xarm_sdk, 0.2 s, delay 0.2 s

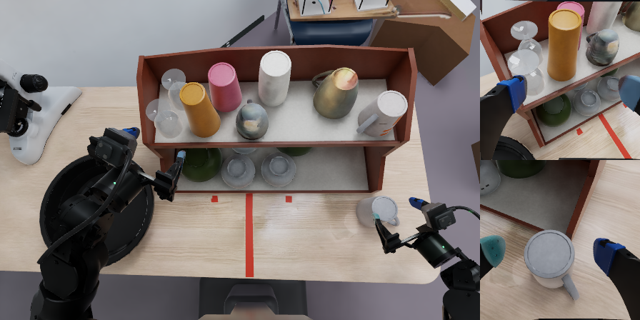R 229 -334 137, 76 32 -56, 38 -92 -1, 91. L 328 173 366, 78 -38 -49, -44 -90 0, 90. Camera 150 -3 850, 28 5 -96, 0 -100 -6
right.set_servo_cartesian([228.9, -333.9, 136.6, -178.7, -55.8, 21.5])
right.set_gripper_position(841)
left.set_servo_cartesian([327.8, 173.1, 366.3, 179.6, -60.4, -25.6])
left.set_gripper_position(827)

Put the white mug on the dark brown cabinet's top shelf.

right.set_servo_cartesian([216.0, -341.1, 127.8, -179.5, -53.8, 26.2])
right.set_gripper_position(849)
left.set_servo_cartesian([327.8, 173.1, 366.2, 179.5, -60.4, -25.6])
left.set_gripper_position(826)
